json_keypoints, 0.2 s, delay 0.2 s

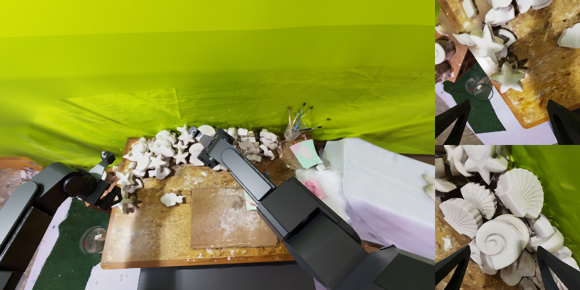R 568 42 106, 53 12 -84, 71 -60 36, 82. L 388 371 136, 8 -8 -99, -43 -90 4, 92. Base. Camera 218 24 727, 50 1 -87, 0 -100 -1
{"right": {"points": [504.0, 27.2, 206.4, 531.4, 72.6, 87.2, 604.2, 11.2, 124.3]}, "left": {"points": [378.3, 381.1, 254.8, 364.1, 320.6, 137.8, 412.9, 421.8, 133.5]}, "base": [0.0, 0.0, 0.000]}

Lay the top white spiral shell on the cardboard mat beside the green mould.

{"right": {"points": [512.8, 26.8, 180.4, 538.5, 71.7, 60.8, 611.5, 10.5, 96.9]}, "left": {"points": [378.3, 381.0, 254.8, 364.3, 320.9, 137.7, 412.8, 421.5, 133.5]}, "base": [-0.1, 0.0, 0.000]}
